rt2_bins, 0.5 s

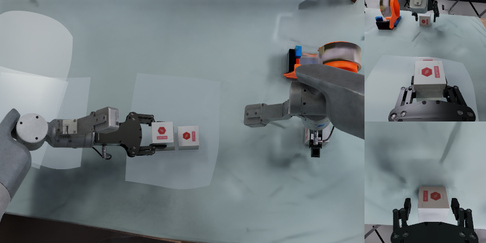R 381 -304 31, -4 -23 -97, 99 -15 0, 68. L 388 34 67, -1 -96 -29, -100 1 0, 39. Camera 134 -2 1213, 24 -1 -97, -5 -100 0

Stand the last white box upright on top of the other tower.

0 128 128 125 129 129 127 134 128 128 126 127 128 128 35
